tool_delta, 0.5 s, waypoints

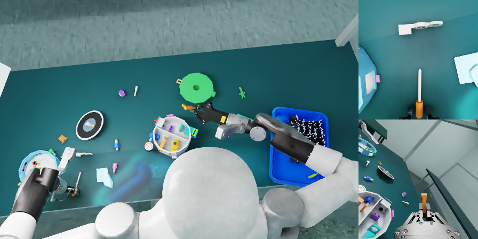R 44 966 416, -93 4 36, 23 -70 68, 7. L -490 1232 133, -1 100 -3, 99 0 -15, 32. Camera 1260, -1 93 36, 100 1 0

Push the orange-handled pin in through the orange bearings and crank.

R501500500501500500493 L500500511500500500468
